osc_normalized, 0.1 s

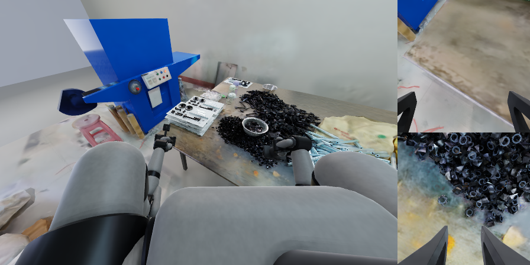R 422 -339 114, 36 -6 -93, -15 -99 0, 32. L 594 294 73, 75 15 -64, 0 -97 -23, 89. Base. Camera 65 60 685, 70 0 -72, -1 -100 0

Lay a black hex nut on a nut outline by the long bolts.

[0.005, 0.057, -0.064, 0.009, 0.031, -0.033, 0.29, 0.000, 0.000, 0.000, 0.000, 0.000, 0.000, -0.98, 0.000, 0.000, 0.000]
